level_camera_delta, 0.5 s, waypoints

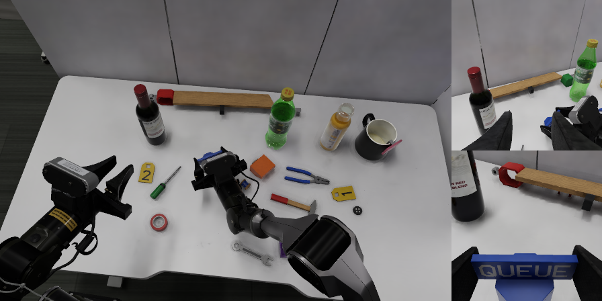R -42 853 420, -38 34 86, 91 0 41, 70. L -194 595 272, 44 33 84, 89 0 -46, 32. Camera 938, 0 89 46, 100 0 0

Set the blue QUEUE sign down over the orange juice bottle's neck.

R660383513500528500489 L500500500500500500501
